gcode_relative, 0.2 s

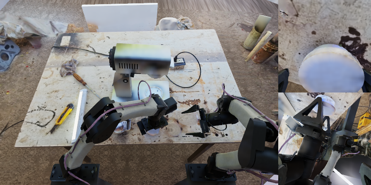R 186 -201 154, 3 89 -45, -95 -12 -30, 89. L 207 -48 31, -4 6 -100, 40 -91 -7, 89. Camera -107 -3 856, 55 2 -84, 0 -100 -2

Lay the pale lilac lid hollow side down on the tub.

T1 G91 G1 X0.0 Y0.0 Z0.0 A0.0 B0.0 C0.0 S89.5
T2 G91 G1 X0.6 Y-1.1 Z14.6 A0.2 B-0.1 C-0.1 S89.6
